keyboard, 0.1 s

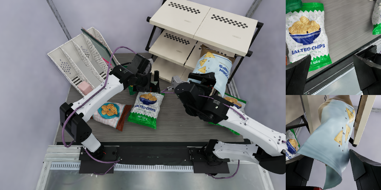R 269 558 379, 35 24 91, 10 -97 22, 74. L 28 681 406, 51 79 33, 85 -43 -29, 86. Camera 914, -2 87 49, 100 2 0

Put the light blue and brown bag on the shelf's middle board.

R> d5 w14 e1 x11
